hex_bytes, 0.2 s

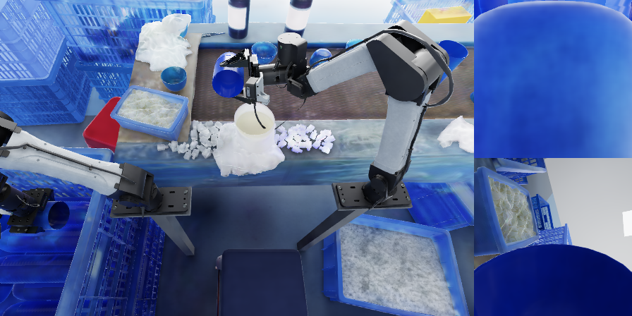R -12 502 539, -99 13 -6, -14 -96 25, 87. L -579 793 230, -2 100 0, 1 0 100, 87. Camera 665, 3 87 50, 100 -3 0

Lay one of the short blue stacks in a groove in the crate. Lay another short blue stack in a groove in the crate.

81A8108557C18767214387E18008E880080080041C
